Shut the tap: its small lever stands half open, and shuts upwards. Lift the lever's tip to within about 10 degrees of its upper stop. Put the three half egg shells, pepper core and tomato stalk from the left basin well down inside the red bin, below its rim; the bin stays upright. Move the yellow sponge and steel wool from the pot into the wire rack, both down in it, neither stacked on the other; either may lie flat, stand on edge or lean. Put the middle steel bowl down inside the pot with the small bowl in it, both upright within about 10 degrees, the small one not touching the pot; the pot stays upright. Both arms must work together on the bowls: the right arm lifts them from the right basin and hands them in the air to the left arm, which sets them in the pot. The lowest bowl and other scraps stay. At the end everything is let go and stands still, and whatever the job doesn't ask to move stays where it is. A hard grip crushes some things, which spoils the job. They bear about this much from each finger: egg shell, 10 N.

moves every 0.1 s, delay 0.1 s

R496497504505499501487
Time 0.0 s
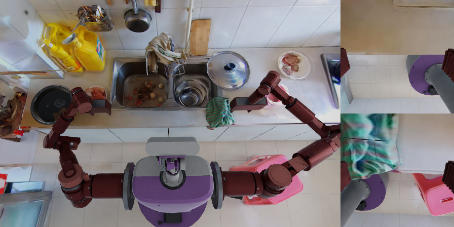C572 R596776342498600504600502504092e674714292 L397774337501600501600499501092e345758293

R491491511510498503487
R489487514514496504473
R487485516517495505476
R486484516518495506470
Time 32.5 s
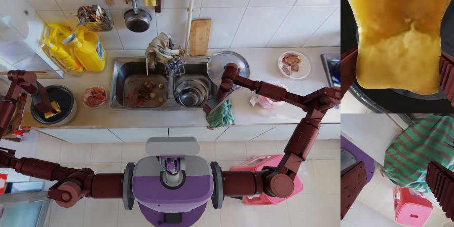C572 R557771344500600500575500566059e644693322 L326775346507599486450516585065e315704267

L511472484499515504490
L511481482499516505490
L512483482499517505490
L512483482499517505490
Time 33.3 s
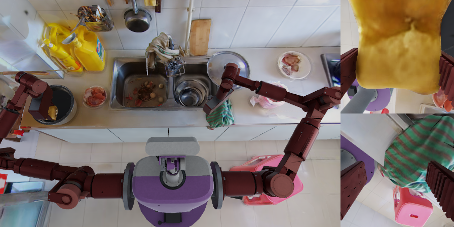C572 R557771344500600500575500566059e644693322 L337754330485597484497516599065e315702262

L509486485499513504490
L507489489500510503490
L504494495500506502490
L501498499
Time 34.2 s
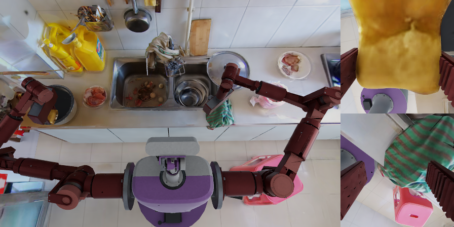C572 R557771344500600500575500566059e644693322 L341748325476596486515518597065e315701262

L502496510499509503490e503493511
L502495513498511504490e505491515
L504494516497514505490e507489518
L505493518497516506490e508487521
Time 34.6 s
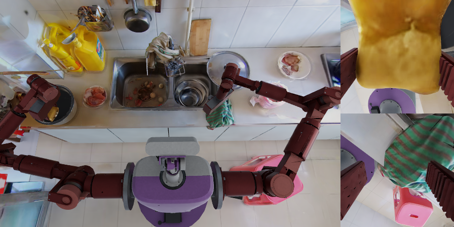C572 R557771344500600500575500566059e644693322 L342746329469594488529522593065e316698267

L507491521496518507490e510487523
L509490524495520508490e513486527
L511490526495522509490e515485528
L514489528494524510490e518484530
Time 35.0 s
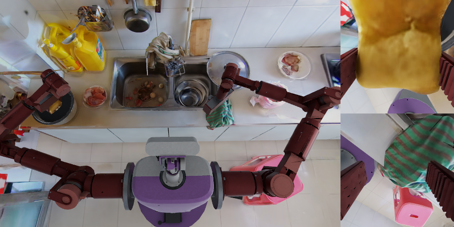C572 R557771344500600500575500566059e644693322 L345743337458590492549530582065e320693276

L517488530493525511490e521483532
L521488531492526512490e524484533
L525488532491527513490e527485534
L529488533490528514490e530485534
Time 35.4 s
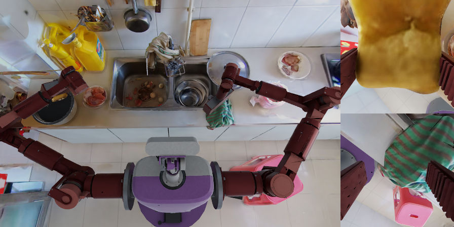C572 R557771344500600500575500566059e644693322 L353737352440580503571551549065e330685291

L533487533489528515490e533486534
L537487533489528516490e536487533
L542489532488529517490e539488532
L547490531487529518490e542490531
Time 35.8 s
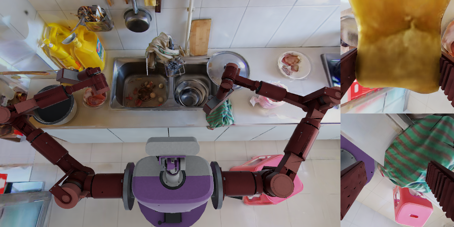C572 R557771344500600500575500566059e644693322 L367731366428567519569572506065e344680306

L551490529487528519490e544492529
L555491526487528520490e546494527
L558493523487528521490e547495524
L561494520488527521490e549497521
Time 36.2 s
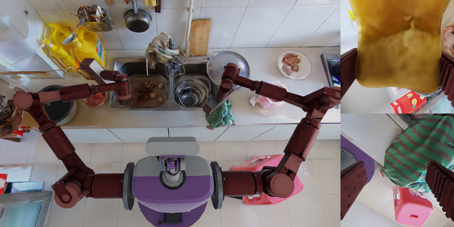C572 R557771344500600500575500566059e644693322 L390727379424551540538585464065e363676318

L564495517488526522490e550499519
L566497513489525523490e551500517
L568499508490524523490e551502513
L568500503490523524490e551503510
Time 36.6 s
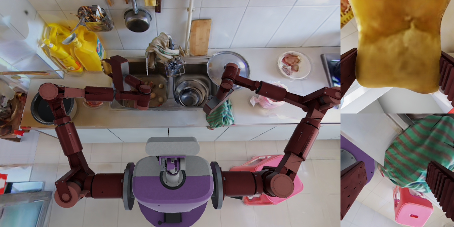C572 R557771344500600500575500566059e644693322 L417725386429535561490581442065e384676327

L568502500491522524490e550504507
L568503496492521523490e548505505
L566504492493520522490e546506502
L563505489494519522490e544507500
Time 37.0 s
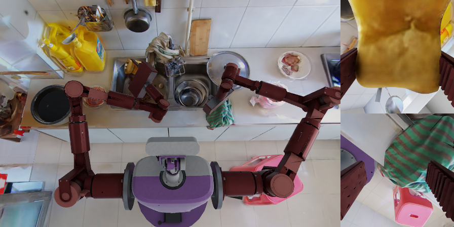C572 R557771344500600500575500566059e644693322 L446726386442522578444560442065e405678330

L560505486495517522490e542508498
L557505484497516520490e540508496
L553506482498515518490e537508495
L548506481498513517490e534508494
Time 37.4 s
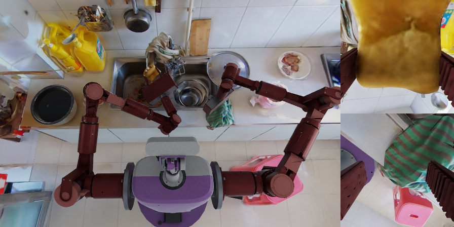C572 R557771344500600500575500566059e644693322 L472728380459512590416533457065e423681329

L544506481499511516490e531507493
L539506482499510514490e527507493
L533505483499509512490e522505494
L526504485500507510490e518504494
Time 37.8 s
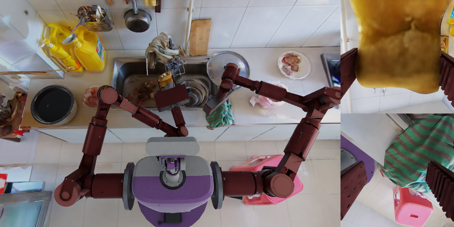C572 R557771344500600500575500566059e644693322 L490731373472507596405511471065e435684327

L520503488501506508490e514504495
L515502491500504505490e510503497
L508501495500502503490e506502498
L503501499e502500499
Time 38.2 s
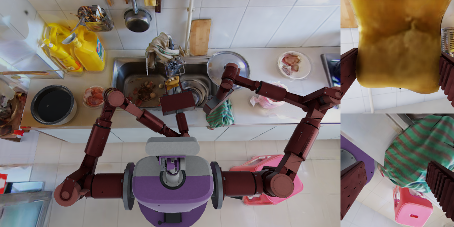C572 R557771344500600500575500566059e644693322 L498732368479504598402501479065e441686325

hold
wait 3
L502502509501500500490e501501500
L507507531505499500490e505506499
L510510554509499501490e510511499
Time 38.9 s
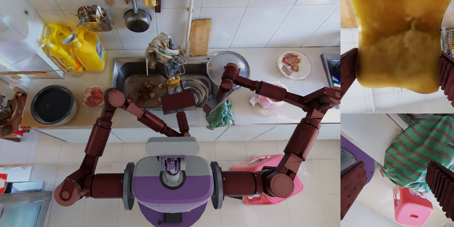C572 R557771344500600500575500566059e644693322 L499733372479502598402500479065e442687325

L511508564511500502490e511514499
L508502558512501503490e511513498
L505499537508501503490e508509499
L502499514503500501490e503504499
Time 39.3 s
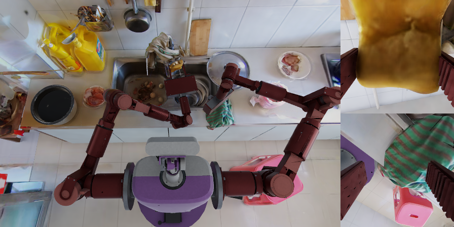C572 R557771344500600500575500566059e644693322 L502735395479487597402501479065e445691325

L501500502
hold
hold
hold
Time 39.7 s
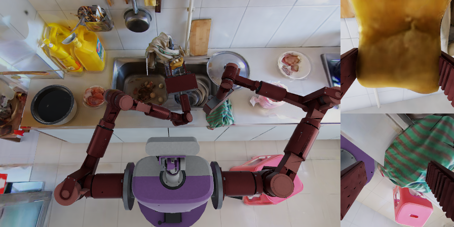C572 R557771344500600500575500566059e644693322 L503735398479484597402500479065e447693325

L500517501e504511500
L499546501e511532499
L500551499e512536498
L501527498e506518498
L501506499
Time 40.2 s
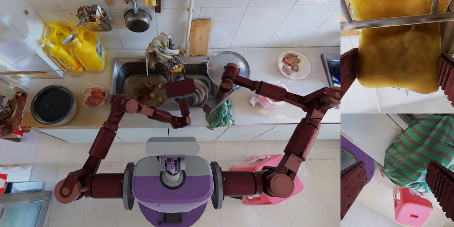C572 R557771344500600500575500566059e644693322 L503751398479485597402500479065e450702324

hold
hold
hold
L500500500500500500514
L500500500500500500511
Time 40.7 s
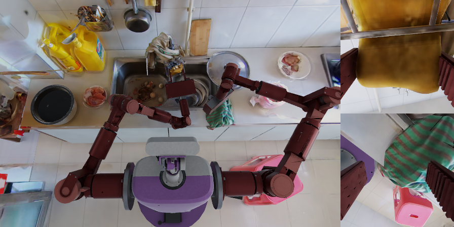C572 R557771344500600500575500566059e644693322 L503751398479485597402500479068e450703324

hold
hold
hold
hold
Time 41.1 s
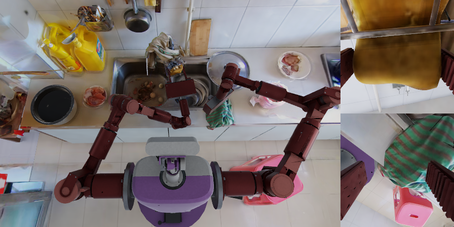C572 R557771344500600500575500566059e644693322 L503751398479485597402500479077e450703324

hold
L501491491
L503482483
L504473473e489495505
L504467466e486497506
L493467468500498497500
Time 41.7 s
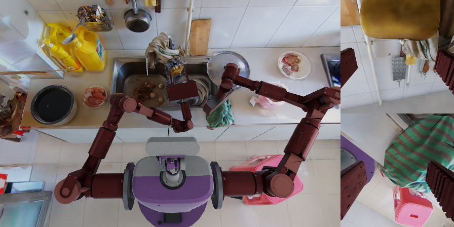C572 R557771344500600500575500566059e644693322 L505741389480484597402500479077e448699325

L483468471500495495500
L470469484500491492488
L460471496500489489488e474498511
L457472500500488488488e472499511
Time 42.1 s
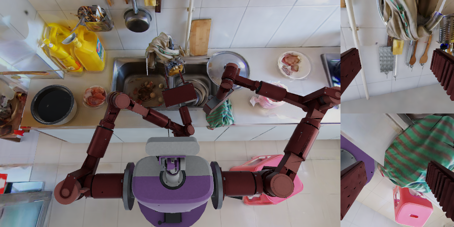C572 R557771344500600500575500566059e644693322 L498730379472486595404507472069e443696326

L457473500499487488491
L465477500500490490492
L473482500500492492494
L486491500500496496500
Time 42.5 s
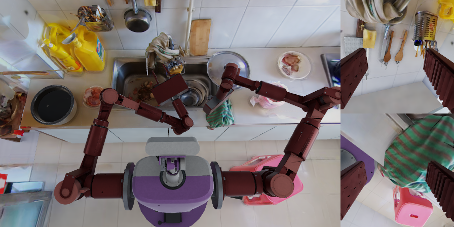C572 R557771344500600500575500566059e644693322 L481718378453492588413523456055e433694330

L497498500e499493499
Le502493498
hold
hold
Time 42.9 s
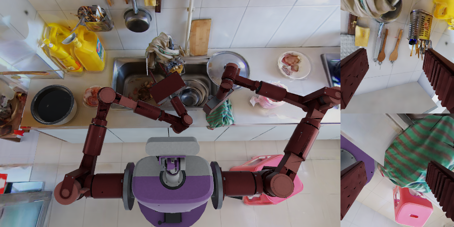C572 R557771344500600500575500566059e644693322 L477715378449494586416526453053e431692330

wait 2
L499502501499499499500e499501500
L497511506497498494500e497506502
L494522512495497487500e493512504
L490534516494495482500e489519506
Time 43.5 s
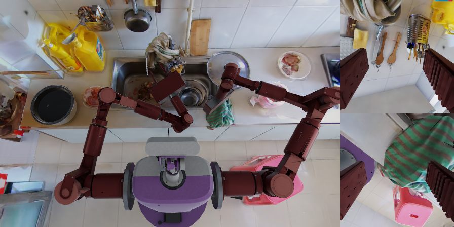C572 R557771344500600500575500566059e644693322 L476719380448499585419531451053e430694331

L487545519492493477500e486526506
L485556520490490472500e483531506
L483565519489485468500e482536505
L481573515489481466500e480540503
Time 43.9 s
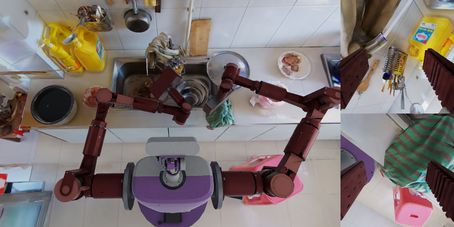C572 R557771344500600500575500566059e644693322 L471739388443530576443552437053e423706333

L480581510489477465500e478543501
L480586504488473465500e477545498
L480589498488469466500e476546495
L481589492488466469500e476546492
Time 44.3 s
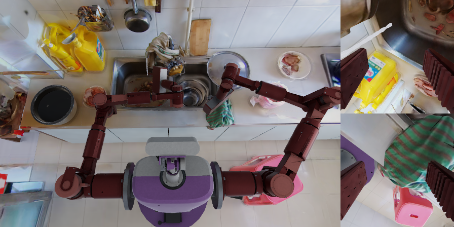C572 R557771344500600500575500566059e644693322 L463769392446567552494558419053e415721333

L482586486488464472500e477545489
L483582482488462474500e477544486
L485576479489461478500e478541484
L486569477489463482500e481537484
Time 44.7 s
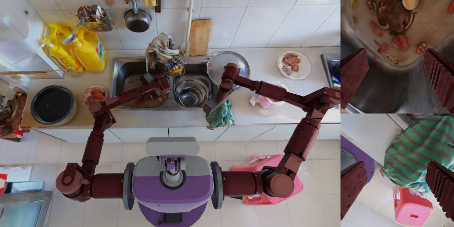C572 R557771344500600500575500566059e644693322 L455810386468594509567529432053e405743328

L487560478489466486500e483532483
L488551480490470489500e486527485
L490540483492476492500e487521487
L492528487494482495500e491515490
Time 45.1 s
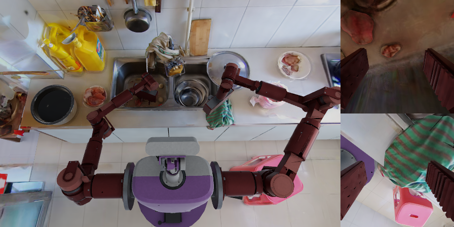C572 R557771344500600500575500566059e644693322 L450835377490598484596505471053e398755321

L496516492497490497500e495509494
L499506497499497499500e498503498
hold
hold
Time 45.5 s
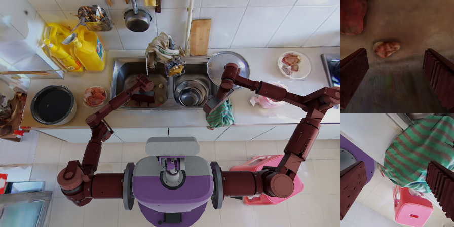C572 R557771344500600500575500566059e644693322 L448841374496598479599500483053e395759319

hold
hold
L500500500500500500505
L500500500500500500505
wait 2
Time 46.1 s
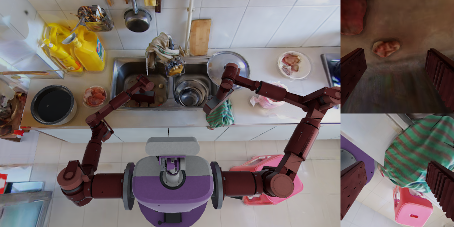C572 R557771344500600500575500566059e644693322 L448841374497598479599500484058e395759319

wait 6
L496500500500494500500e495502498
L487500500500485500500e486505495
L484500500500484500500e484505494
L492500500500493500500e492503497
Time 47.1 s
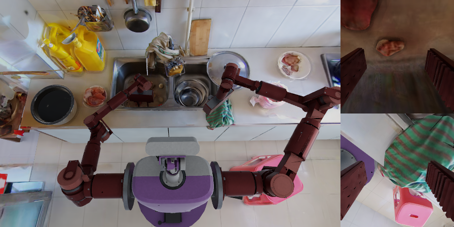C572 R557771344500600500575500566059e644693322 L445841375500598479600500498058e393760318

L498500500
hold
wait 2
L500512497e501505497
L501533492e504512491
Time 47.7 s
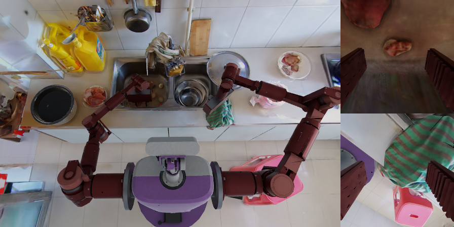C572 R557771344500600500575500566059e644693322 L444842374501598479600500502058e391761317

L501536489e504514490
L500518493e502507495
L500504498
hold
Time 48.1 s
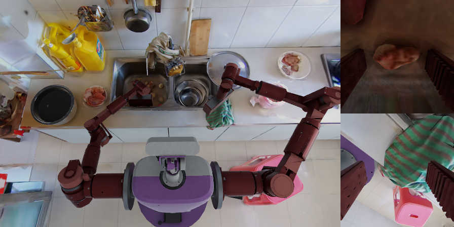C572 R557771344500600500575500566059e644693322 L444852371500598478600500501058e392765314

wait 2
L500500500500500500495
L500500501500500500495
L500500500500500500493
L500500500500500500493
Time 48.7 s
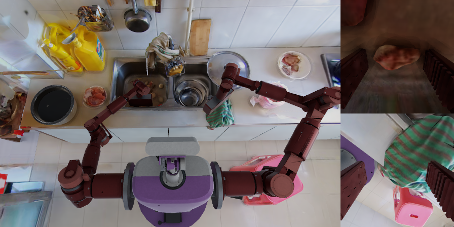C572 R557771344500600500575500566059e644693322 L444852371500598479600500502052e392765314

L500500500500500500493
L500500500500500500493
L500500500500500500493
L500500500500500500493
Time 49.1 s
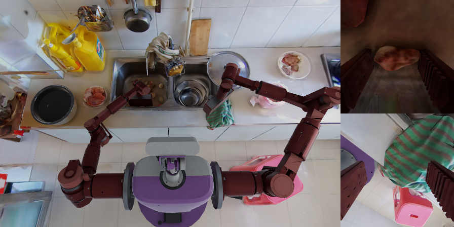C572 R557771344500600500575500566059e644693322 L444852371500598479600500502042e392765314

L500500500500500500493
L500500500500500500493
L499500500500500500495
L500500500500500500507
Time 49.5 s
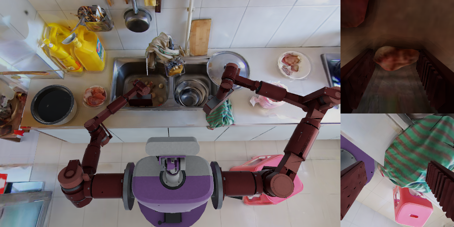C572 R557771344500600500575500566059e644693322 L444852371500598479600500502040e392765314

hold
hold
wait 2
L500487500
L500474500
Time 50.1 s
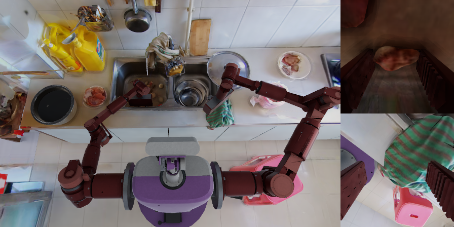C572 R557771344500600500575500566059e644693322 L444851371500598479600500501041e391765314

L500460501
L499451501
L499449501
L500449501
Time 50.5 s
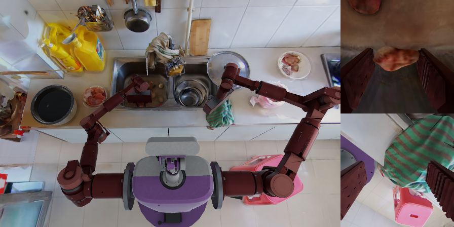C572 R557771344500600500575500566059e644693322 L444834371500598479600500501041e388760317

L500448501
L500448501
L507450497500503500500
L514452492500506500500
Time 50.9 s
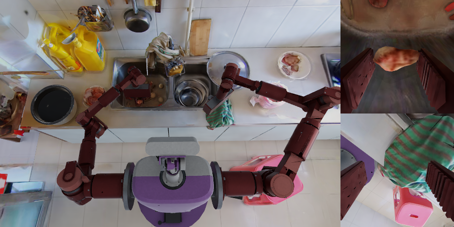C572 R557771344500600500575500566059e644693322 L444811371500598478600500500041e386753321

L524459486500510500500
L532466481501513500500
L536469478501512500500
L536471477500510500500
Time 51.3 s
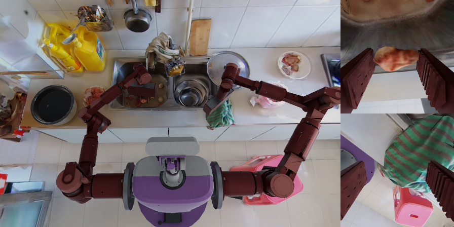C572 R557771344500600500575500566059e644693322 L455794364497598479599500486041e391747325

L537472477500507500500
L537472477500505500500
L537471476
L537471476e523479507
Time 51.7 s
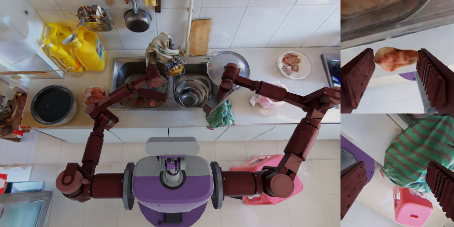C572 R557771344500600500575500566059e644693322 L471782355495598479597500476041e403742328

L537472476e522475508
L535472477
L529476481
L524482485
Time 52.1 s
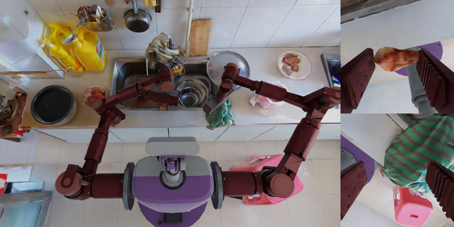C572 R557771344500600500575500566059e644693322 L487770345495598480597500475041e413733331

L513491492e505484503
L503497498e496489503
hold
hold
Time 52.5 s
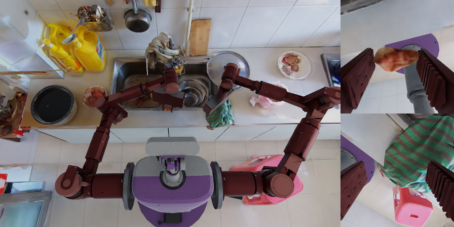C572 R557771344500600500575500566059e644693322 L492767341495598479597500475041e417728332

hold
L501523502500499499500e496513497
L502574504e491540490
L500610500e488558481
L497591494e491547482
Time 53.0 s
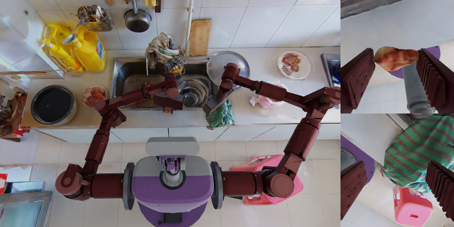C572 R557771344500600500575500566059e644693322 L492787343496598480597499476041e415737329

L497540494e496520491
L500508498
hold
hold
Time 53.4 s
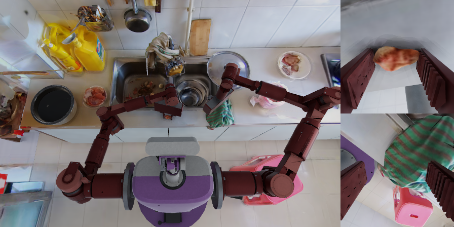C572 R557771344500600500575500566059e644693322 L492804341495598479597499476041e412748325

hold
L499500500500501501514
L500500500500501501513
hold
hold
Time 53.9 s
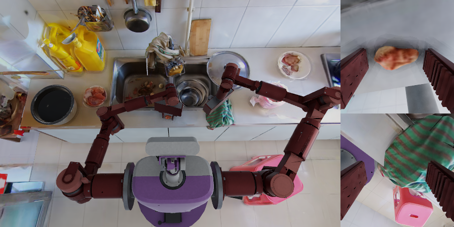C572 R557771344500600500575500566059e644693322 L492804341495598479597500476054e413747326

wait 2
L500485502
L500471504
L492463517506503497500
L484460528510506494500
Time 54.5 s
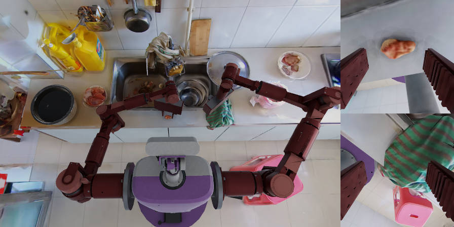C572 R557771344500600500575500566059e644693322 L491796343495598481597500474054e412744327

L482469528510506495500
L484478525509506496500
L491489514505503497500
L497498503
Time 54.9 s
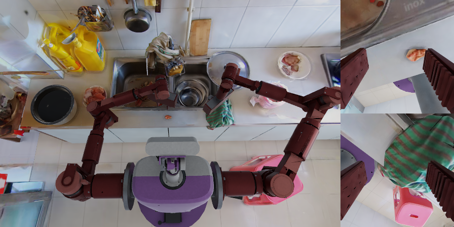C572 R557771344500600500575500566059e644693322 L485785353500600493594497466054e404739330

L500500500
hold
hold
L501502502e500501500
L502507508500501497500e497504498
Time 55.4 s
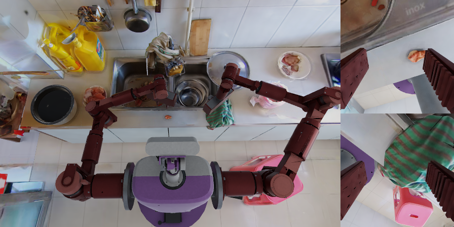C572 R557771344500600500575500566059e644693322 L484783354502600495594497466054e402739329

L504513517500502493500e492509496
L504520526501502491500e489513495
L502526534502503490500e487517493
L498531541504504489500e484520490
